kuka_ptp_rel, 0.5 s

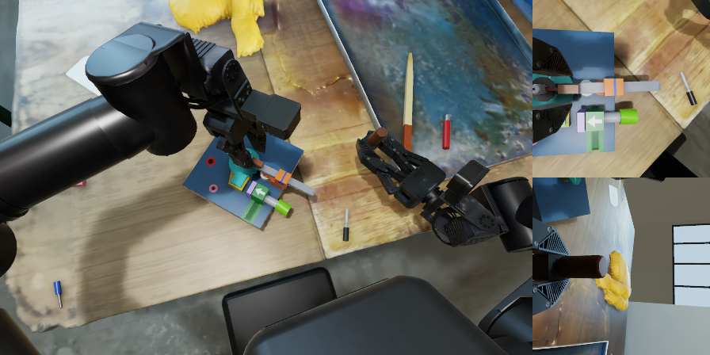R joints 49 -122 22 -130 -40 -62 -58, 376 -234 147, 90 40 -18, 40 -91 2, 26. L joints -100 32 -92 -106 21 28 -81, 402 5 153, -16 -19 -97, -71 70 -2, 32. Camera 170 38 709, 31 -8 -95, -25 -97 0

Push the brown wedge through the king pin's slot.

R: GRIP(0.0)
L: PTP_REL {A1 -11.54, A2 -1.19, A3 -4.14, A4 3.82, A5 10.53, A6 -3.04, A7 -1.52}
L: GRIP(32.8)
